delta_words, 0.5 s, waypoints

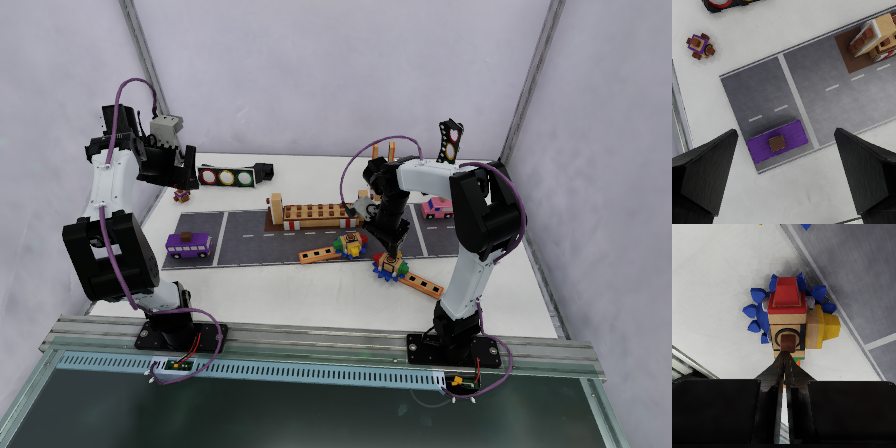R 133 742 674, -14 99 5, 56 4 83, 0. L -385 581 773, 24 62 75, 95 0 -31, 87. Camera 819, -1 69 73, 100 1 0

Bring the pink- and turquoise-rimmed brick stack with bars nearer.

R left 3 up 17 away 9 tipaway 2 tipleft 1 L right 0 tipaway 0 close 1
